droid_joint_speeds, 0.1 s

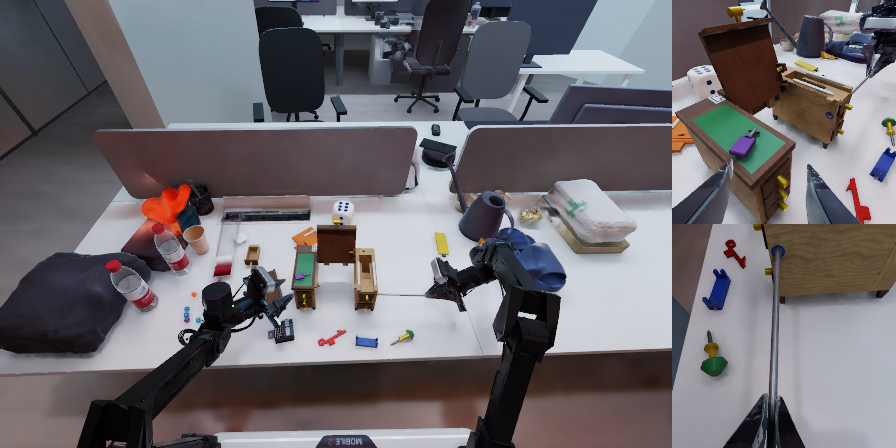R joints -14 124 101 -83 -48 -107, 386 -267 99, -2 77 -64, 100 -4 -9, 5. L joints -4 77 36 25 45 15, 359 149 183, 60 -77 -21, -79 -61 -1, 50. Camera -57 29 865, 69 -2 -72, -2 -100 1

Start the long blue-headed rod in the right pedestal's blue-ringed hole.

[0.12, -0.08, -0.11, 0.17, -0.03, 0.19, 1.00, 0.00, 0.00, 0.00, 0.00, 0.00, 0.00, 0.43]
